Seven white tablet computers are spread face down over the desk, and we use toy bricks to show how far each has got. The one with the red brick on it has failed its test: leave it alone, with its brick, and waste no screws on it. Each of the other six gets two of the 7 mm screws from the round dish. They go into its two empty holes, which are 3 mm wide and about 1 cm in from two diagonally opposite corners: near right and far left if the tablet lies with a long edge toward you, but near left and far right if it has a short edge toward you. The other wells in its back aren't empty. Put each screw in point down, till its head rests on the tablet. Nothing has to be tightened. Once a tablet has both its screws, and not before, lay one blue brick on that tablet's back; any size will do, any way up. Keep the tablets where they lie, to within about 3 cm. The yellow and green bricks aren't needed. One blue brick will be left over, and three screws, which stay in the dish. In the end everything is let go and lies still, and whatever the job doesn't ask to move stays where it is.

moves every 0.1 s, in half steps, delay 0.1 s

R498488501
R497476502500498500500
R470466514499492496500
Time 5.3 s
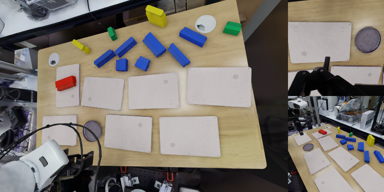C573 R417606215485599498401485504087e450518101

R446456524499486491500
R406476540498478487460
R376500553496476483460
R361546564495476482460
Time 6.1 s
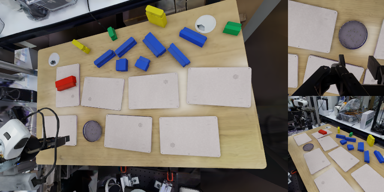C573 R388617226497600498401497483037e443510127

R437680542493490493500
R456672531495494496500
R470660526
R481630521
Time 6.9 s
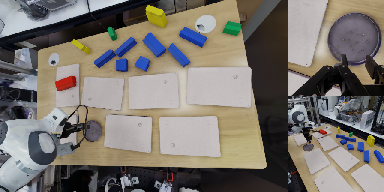C573 R380658229502600493403500476037e434514165

R494520516
R497514517
R499510516
R499506516
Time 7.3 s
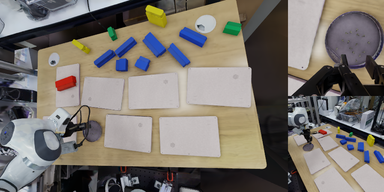C573 R380660229502600493403500476037e434515168

R499502516
R499500516
R499500516
R500500514
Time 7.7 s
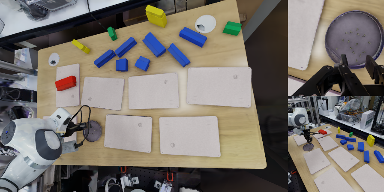C573 R380661230502600494403500477037e434515169

R499500513
R500500507
R501500504
hold
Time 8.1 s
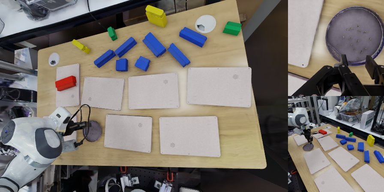C573 R380661232502600494403500478037e434515169

hold
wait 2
R498492497500504500500
R498484497501508502500
R496478488501520502500
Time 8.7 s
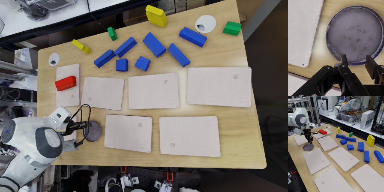C573 R380661232502600495402500480037e434515169

R495472479503530500500
R490472461503546500500
R488474445502556499500
R486482429502564499500
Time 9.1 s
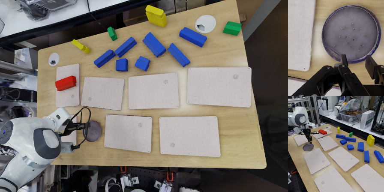C573 R378659229501600495400501502037e433515167

R489492422503568500500
R492502430503564500500
R498510438503558500500
R501516453501546502500
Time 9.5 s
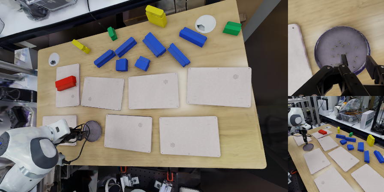C573 R375661221500600496405501530037e433514164

R503518466501536502500
R504520475501524502500
R502522482500516500500
R502520486500510500500
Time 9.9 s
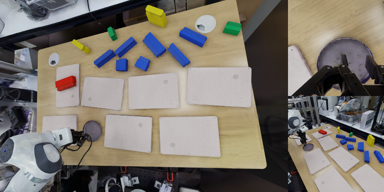C573 R375663218498600497410500544037e432514165

R502520489500506500500
R504516492
R504514492
R504508492
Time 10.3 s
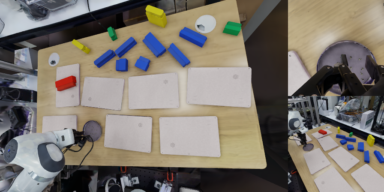C573 R375666218498600497411500546037e432515166

R504506492
R504502492
R504502492
R504502492
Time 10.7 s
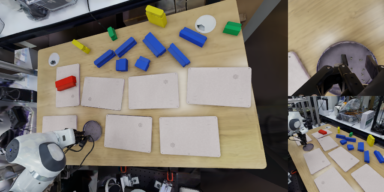C573 R375666217498600496411500546037e431515167

R504500495
R503498498
hold
hold
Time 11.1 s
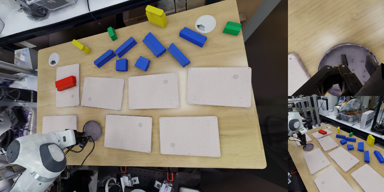C573 R376666217498600497411500546037e431515167

hold
hold
hold
hold
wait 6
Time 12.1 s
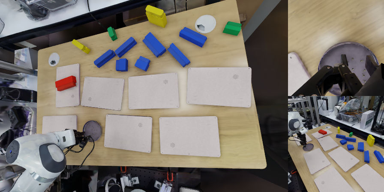C573 R376666217498600497411500546037e431515166

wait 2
R499502498499500498478
R499504498499500498478
R499506498500500500481
R500506500500500500492
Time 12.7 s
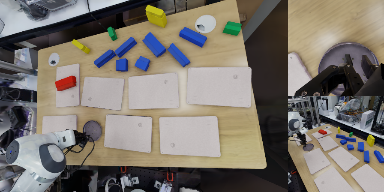C573 R376666217498600497411500546014e431515166

R500510500
R500512500
R498516501
R497520502
R497522502
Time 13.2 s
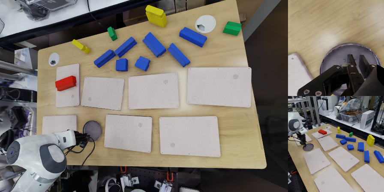C573 R376667216499600497411500546015e431515166

R494526502
R494526502
R492526503
R492524503
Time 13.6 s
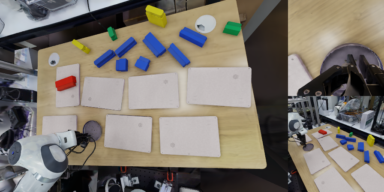C573 R377668216499600497411500546015e431515167

R493524505
R493522505
R492520506
R491520504
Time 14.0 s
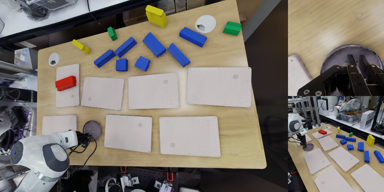C573 R377669216499600497411500546015e431515168

R491518504
R491518504
R491518504
R492518506
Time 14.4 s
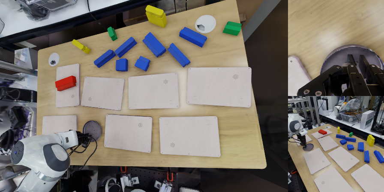C573 R377670216499600498411500546015e430516169

R492518506
R492514506498500501495
R493510505498500501495
R493506505
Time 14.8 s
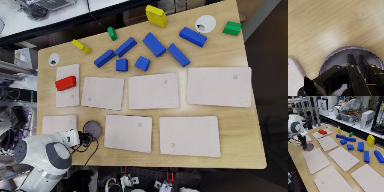C573 R376672216498600497411500546009e430517171

R495504503
R495504503
R495504503
R495504503
R495504503
R495504503
R495504503
R497504502
R497504502
R497504502
R497502502
R497502502
R497504502
R498504501
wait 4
R498504501500500500490
R498504501500500500490
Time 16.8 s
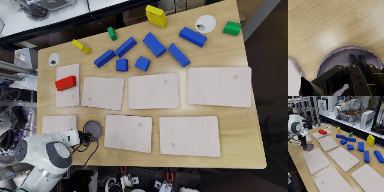C573 R376672217498600497411500546005e430517172

R498504501499500498493
hold
hold
hold
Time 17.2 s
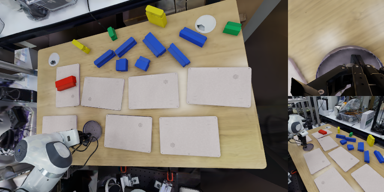C573 R376672217498600497411500546002e430517172

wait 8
R500492500497500500498
R500480500
R503462500495502503498
R506446501493504507498
R518432505488506514498
R531420510485506518498
R549416521481508525498
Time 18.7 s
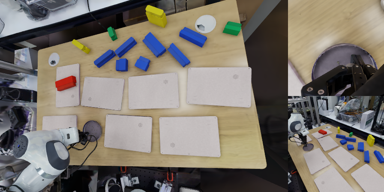C573 R375666220489599491415495552002e432515169

R560416529477510531498
R576422545470514541498
R584428556463516548498
R590440571458518554498
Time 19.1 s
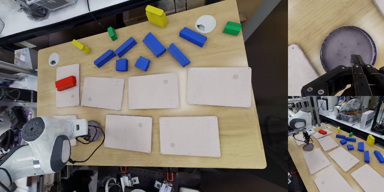C573 R385659227473594480421490560002e438514167

R589450581455520558498
R581466587452520561498
R571482590449520563498
R553496582451516562498
